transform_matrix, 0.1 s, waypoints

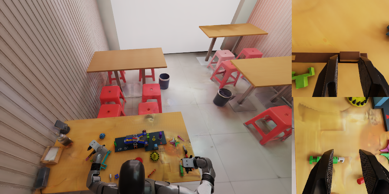R 148 -302 132, 24 58 -77, 97 -8 24, 31. L 330 351 54, 42 57 -71, 80 -60 -1, 23. Camera -74 -67 1085, 67 -2 -74, -6 -100 -3
right matrix: -0.079 0.967 0.244 0.148 0.807 -0.081 0.585 -0.302 0.585 0.243 -0.774 0.132; gripper: 0.031
left matrix: 0.429 0.801 0.417 0.330 0.565 -0.598 0.568 0.351 0.705 -0.008 -0.710 0.054; gripper: 0.023

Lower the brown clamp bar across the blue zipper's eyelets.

right matrix: -0.077 0.968 0.238 0.148 0.809 -0.079 0.582 -0.302 0.582 0.237 -0.778 0.132; gripper: 0.032
left matrix: 0.427 0.738 0.523 0.344 0.504 -0.674 0.540 0.331 0.751 0.033 -0.660 0.071; gripper: 0.011
